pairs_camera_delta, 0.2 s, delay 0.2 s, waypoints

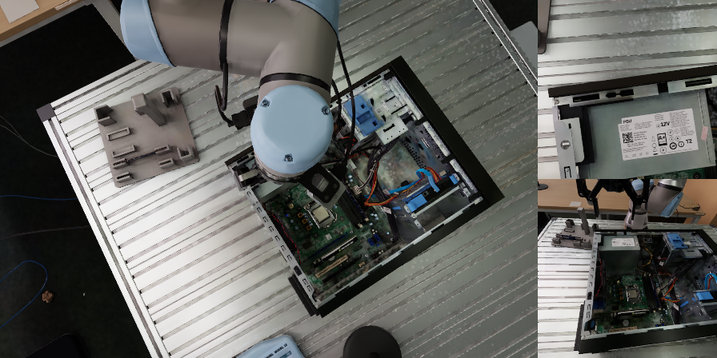R 16 -17 634, -2 10 99, 92 -39 6, 88. Camera 885, 0 -14 -99

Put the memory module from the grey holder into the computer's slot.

position x=-32 y=-7 z=+3 rotation rx=-0.6 ry=+1.0 rz=+9.2 grip=-43
